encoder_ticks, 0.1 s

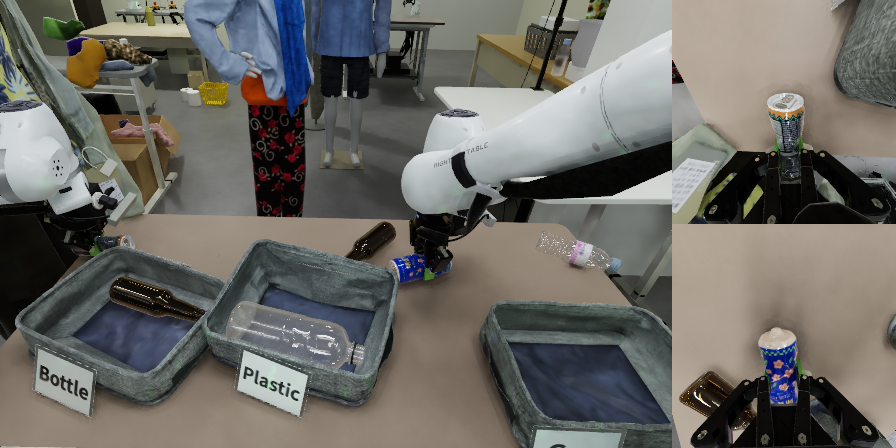R joints 21 22 1 -109 1 132 94, 589 -197 23, 0 0 -100, -95 -30 0, 39. L joints 15 21 0 -112 -1 143 106, 643 536 23, 16 -1 -99, -99 2 -16, 26. Camera -46 7 580, 82 -1 -57, 0 -100 2
2283,2294,2061,807,2058,3553,3122,39,2217,2289,2045,774,2037,3673,3256,26

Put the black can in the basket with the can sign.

2284,2265,2061,825,2055,3500,3110,0,2217,2252,2043,780,2037,3630,3266,26
